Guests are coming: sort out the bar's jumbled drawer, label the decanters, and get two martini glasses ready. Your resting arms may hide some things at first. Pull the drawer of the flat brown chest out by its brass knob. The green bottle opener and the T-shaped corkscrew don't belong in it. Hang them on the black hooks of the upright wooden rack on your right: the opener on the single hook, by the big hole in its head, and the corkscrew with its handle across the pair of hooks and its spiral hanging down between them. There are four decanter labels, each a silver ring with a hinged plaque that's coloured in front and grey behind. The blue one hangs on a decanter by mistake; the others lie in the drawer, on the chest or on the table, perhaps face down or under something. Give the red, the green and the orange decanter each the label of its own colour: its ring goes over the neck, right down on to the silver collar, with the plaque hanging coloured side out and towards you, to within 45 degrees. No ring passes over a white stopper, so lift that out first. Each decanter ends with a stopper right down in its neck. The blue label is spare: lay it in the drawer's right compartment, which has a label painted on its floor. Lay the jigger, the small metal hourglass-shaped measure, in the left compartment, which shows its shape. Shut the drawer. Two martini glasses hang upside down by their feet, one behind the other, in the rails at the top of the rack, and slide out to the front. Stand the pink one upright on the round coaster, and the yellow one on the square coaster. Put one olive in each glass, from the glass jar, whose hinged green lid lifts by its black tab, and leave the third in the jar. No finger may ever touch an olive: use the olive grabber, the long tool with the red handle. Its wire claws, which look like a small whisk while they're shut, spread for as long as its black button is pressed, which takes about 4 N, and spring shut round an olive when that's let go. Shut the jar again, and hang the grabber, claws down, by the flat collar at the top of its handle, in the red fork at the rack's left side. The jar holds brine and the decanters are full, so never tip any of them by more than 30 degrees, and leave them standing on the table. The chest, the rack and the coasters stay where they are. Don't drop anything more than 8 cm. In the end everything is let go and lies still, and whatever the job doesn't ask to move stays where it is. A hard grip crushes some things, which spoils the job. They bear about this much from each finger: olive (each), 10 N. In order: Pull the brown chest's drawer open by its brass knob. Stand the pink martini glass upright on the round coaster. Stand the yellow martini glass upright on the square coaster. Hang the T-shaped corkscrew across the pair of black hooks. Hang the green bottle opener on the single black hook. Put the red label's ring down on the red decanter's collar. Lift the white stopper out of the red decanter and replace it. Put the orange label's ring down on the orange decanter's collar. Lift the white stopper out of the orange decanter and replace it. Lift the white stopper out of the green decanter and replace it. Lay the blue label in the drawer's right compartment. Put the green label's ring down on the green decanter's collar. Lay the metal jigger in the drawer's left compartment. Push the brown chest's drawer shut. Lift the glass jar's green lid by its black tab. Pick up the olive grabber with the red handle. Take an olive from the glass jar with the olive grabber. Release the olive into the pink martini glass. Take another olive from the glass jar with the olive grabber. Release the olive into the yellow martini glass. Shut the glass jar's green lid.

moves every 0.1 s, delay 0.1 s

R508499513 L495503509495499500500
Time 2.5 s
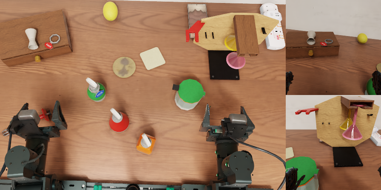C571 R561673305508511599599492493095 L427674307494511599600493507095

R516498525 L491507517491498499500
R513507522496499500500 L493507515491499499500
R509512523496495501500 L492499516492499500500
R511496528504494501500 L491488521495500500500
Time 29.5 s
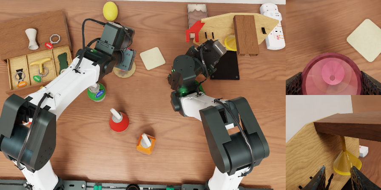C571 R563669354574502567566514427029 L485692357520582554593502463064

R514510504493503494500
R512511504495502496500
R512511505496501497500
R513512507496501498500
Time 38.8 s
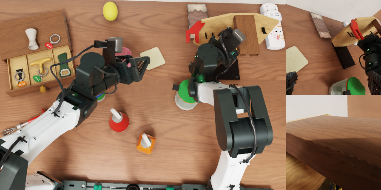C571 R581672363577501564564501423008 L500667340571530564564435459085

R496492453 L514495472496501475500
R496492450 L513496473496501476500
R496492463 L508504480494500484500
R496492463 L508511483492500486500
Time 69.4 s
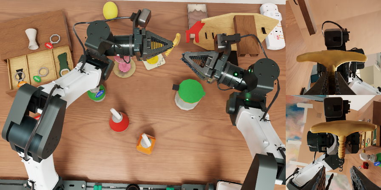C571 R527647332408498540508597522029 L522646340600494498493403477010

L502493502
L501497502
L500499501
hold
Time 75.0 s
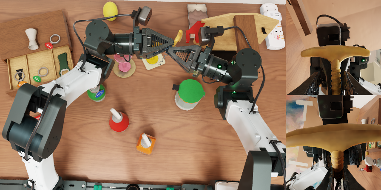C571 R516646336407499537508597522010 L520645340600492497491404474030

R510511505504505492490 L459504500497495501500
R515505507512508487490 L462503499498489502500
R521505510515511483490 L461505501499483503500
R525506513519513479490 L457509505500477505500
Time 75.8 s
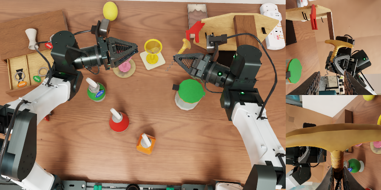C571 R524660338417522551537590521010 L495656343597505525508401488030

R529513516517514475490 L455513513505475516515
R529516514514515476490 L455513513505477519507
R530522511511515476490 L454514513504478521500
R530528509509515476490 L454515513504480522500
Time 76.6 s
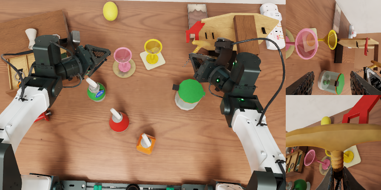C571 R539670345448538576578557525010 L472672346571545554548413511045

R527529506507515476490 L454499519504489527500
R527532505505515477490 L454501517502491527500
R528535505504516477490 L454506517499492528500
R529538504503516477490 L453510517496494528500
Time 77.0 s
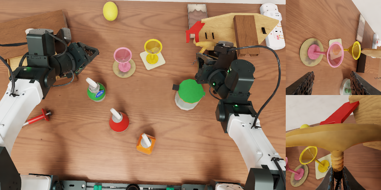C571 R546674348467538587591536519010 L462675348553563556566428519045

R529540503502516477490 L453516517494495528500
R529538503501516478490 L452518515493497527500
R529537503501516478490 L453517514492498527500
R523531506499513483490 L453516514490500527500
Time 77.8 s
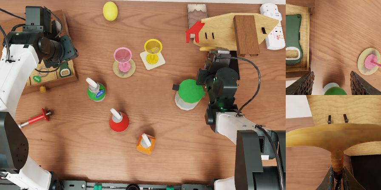C571 R557688354499537593600503500010 L441685353516592535591473530045

R503501510 L457515510488505521500
R503504504 L464511508492504517500
R503504502 L472512507495502513500
R503504502 L478513505497501509500
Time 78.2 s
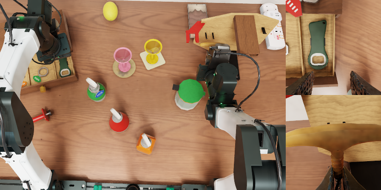C571 R557687357500536593600502499010 L433690355501597522596493526045

R502503502 L481515504497500507500
R502502502 L484512503498500506500
L485511503499499505500
L487511504500499504500
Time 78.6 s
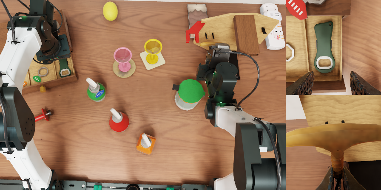C571 R558688357501537593600501498010 L431693355497598520597498524045

L488514502499498503500
L488518499498498503500
L488521497497498503500
L488521495496498503500
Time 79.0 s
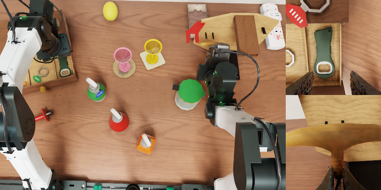C571 R558688357501537593600501498010 L431693357497597523597498524045

L489518495496498503500
L489516495496498503500
L489515495496498502500
L489515495496498502500
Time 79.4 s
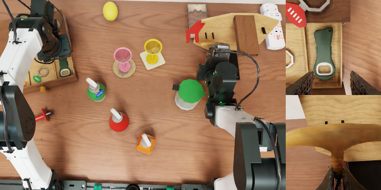C571 R558688357501537593600501498010 L430694357497597523597498524045

L489514495496498502500
L490512496497498502500
L493507497
L497502499
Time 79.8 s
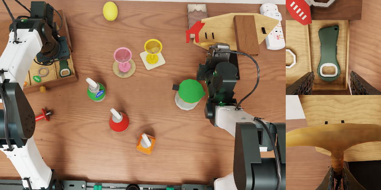C571 R558688357501537593600501498010 L428697356495598520597500525045

hold
hold
hold
R499501504501500501490 L499508501500501500500
R499502509502501501490 L498516501500502500500
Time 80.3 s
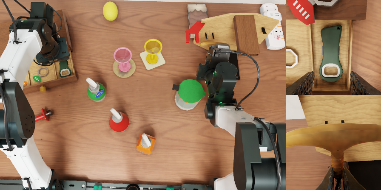C571 R558688357501537593600501498010 L428698356494598520597501526045

R499502512 L498524498
R499499511 L499527496
R499496510 L500524497
R499495508 L500518498
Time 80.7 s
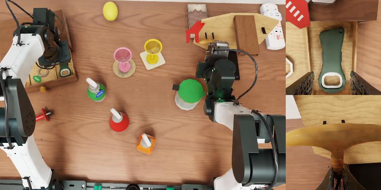C571 R558690361502537593600501498010 L427705356494598520597501524045

R499497505 L500514499
R499498502 L500511499
R499498501 L501511499
R499498501 L501511498
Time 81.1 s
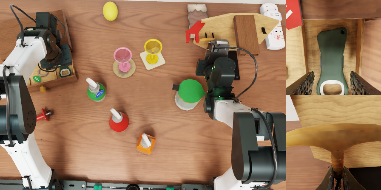C571 R558689362502537593600501498010 L427709356494598520597501524045

R499498501 L501511498
R499498501 L501510498
R499498500 L501507499
R498498500 L501504499
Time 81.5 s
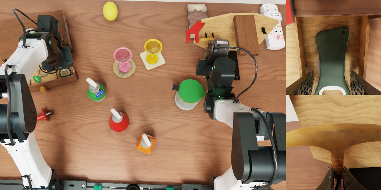C571 R558689362502536593600501497010 L427712356494598520597501524045

L501502499
hold
L501502499
hold
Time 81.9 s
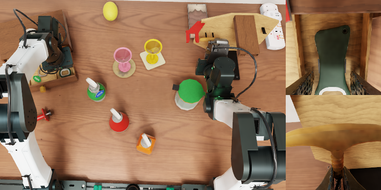C571 R558689362502536593600501497010 L427713356494598519597501524045

R500500503 L501501500500501500460
R500500506 L501501500500501500460
R500500510 L501501500500501500470
R500502512 L501500500500501500470
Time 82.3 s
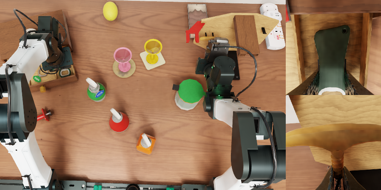C571 R558689364502535593600501497010 L427713356494598520597501524032

R500503513 L501501500500500499470
R500504513
R500506511 L501498501
R501508509 L501495502501500500490
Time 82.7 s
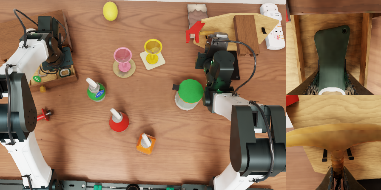C571 R558688368502534594600501497010 L427713356494598520597501524032

R501511506 L501491504503500500490
R501513504 L501487505504500500490
R501511501 L501481505504500500490
R501506501 L501475505504500500490
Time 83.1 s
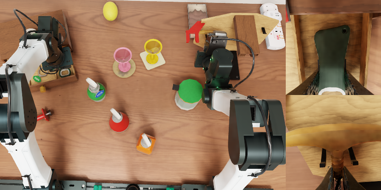C571 R558691370502535593600501497010 L427713356494598520597501524032

R501502501 L501467504504500500490
R501502500 L502458505505500500490
R501502500 L502451508507500500490
R501502500 L501447514509500500490
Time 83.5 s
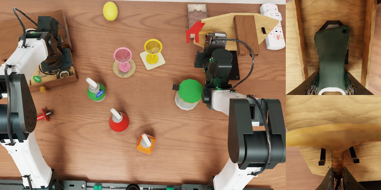C571 R558691370502536593600501497010 L427712353494599515597502524032

R501502500 L501446515510500500490
L501450515511500500490
L501454513510500500490
L501459512509500500490
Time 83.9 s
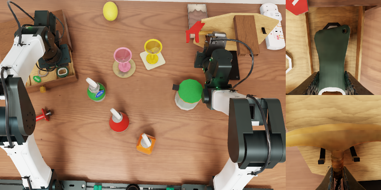C571 R558692370502536593600501497010 L427706353494599516597502524032

L501459513509500500490
L501459512509500500490
L501458512510500500490
L501458512510500500490
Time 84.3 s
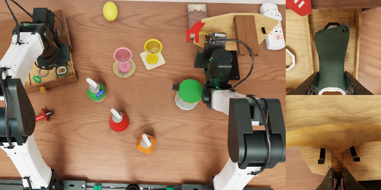C571 R558692370502536593600501497010 L427703353494599515597502524032

L501459512509501500490
L501462512509500500490
L501465512510500500490
L501467510509500500490
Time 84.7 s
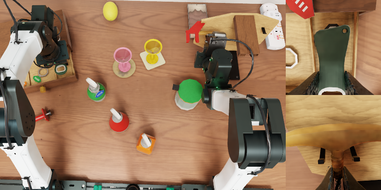C571 R558692370502536593600501497010 L427701354494599516597502523032

L501468510509500500490
L501468510509500500490
L500471510508500500490
L501481506505500500490
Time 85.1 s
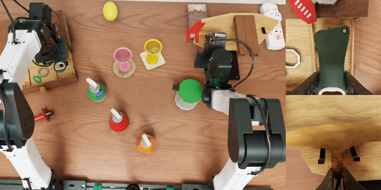C571 R558692370502536593600501497010 L427696356494598521597501523032

L500494502
L500503499
L500504499
L500504499
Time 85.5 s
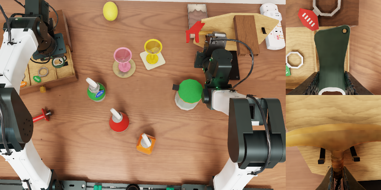C571 R558692370502536593600501497010 L427692357494597524597500523032

L500504499
L500503499
L500503499
L500503500
L500503500
L500503500
L500503500
R500500500501500500522 L513497495497499496490
R500500500501500500522 L526490491495497492490
R500501500500500500517 L525489494497497492490
R500503499 L534486496497496490490
R500502499 L539485491495495488490
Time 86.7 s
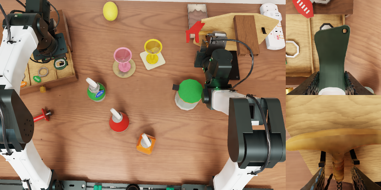C571 R558691371502535594600501497031 L430690354497598519597498525032

R500502499 L544482490495494486490
R500502499 L534489495497495489490
L535490493496495489490
L538487490494495488490
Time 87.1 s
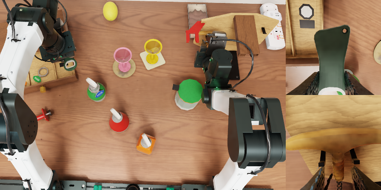C571 R558691371502535594600501497031 L441684350508599512595488530032

L544484487493494486490
L535490493495495489490
R500499493 L535492492494495488490
R500497487 L538490489493494488490
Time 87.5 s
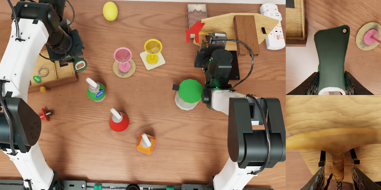C571 R558691371502535594600501497031 L451678346518598507591480535032

R500495481 L545488487492494486490
R500492483 L536493491493496489490
R500484481 L536493490493495488490
R499483476502498499500 L538492488492494487490
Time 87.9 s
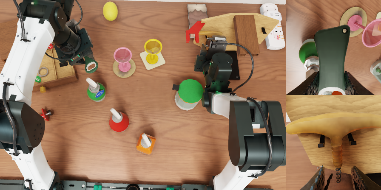C571 R558692367502537593600501497031 L460674342529596503587473541032

R499483471502498499500 L545490484490494486490
R497483471504494498500 L549487483490494485490
R494484472505490497500 L550486484490494484490
R491485474506487497500 L548486484490493484490
